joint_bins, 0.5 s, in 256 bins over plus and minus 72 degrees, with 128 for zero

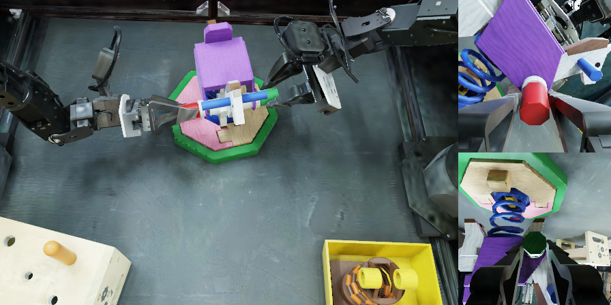R joints -36 -10 45 66 35 -101, 123 -103 139, -11 73 -67, -97 -23 -9, 26. L joints 14 20 57 3 -79 -47, 92 31 128, 19 -98 2, -68 -12 72, 26. Camera -261 -11 699, 44 -4 -90, 1 -100 5

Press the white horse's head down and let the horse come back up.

128 128 128 127 128 129 214 128 128 128 128 128 126 217
